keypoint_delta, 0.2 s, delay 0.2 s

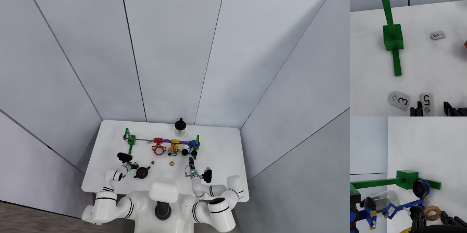R 146 1328 473, -6 62 78, 3 78 -62, 32. L -265 1357 453, 13 87 48, 97 -1 -25, 39. Camera 1409, 2 84 54, 100 -3 0

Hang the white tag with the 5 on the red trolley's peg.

R499501493492505492501456536 L497499501503500500494499503
